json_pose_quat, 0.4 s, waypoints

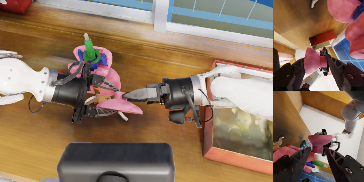R 309 3 280, -9 99 -7, -36 3 93, 44. L 297 39 269, 5 -87 -49, 93 -14 35, 47. Camera 0 -25 854, 49 2 -87, 2 -100 -1
{"right": {"position": [0.309, 0.003, 0.280], "rotation": [0.091, -0.165, 0.711, 0.678], "gripper": 0.044}, "left": {"position": [0.297, 0.039, 0.269], "rotation": [0.432, 0.706, 0.494, -0.265], "gripper": 0.047}}

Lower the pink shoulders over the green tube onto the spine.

{"right": {"position": [0.308, 0.021, 0.280], "rotation": [0.091, -0.164, 0.711, 0.678], "gripper": 0.045}, "left": {"rotation": [0.432, 0.706, 0.495, -0.264], "gripper": 0.001}}
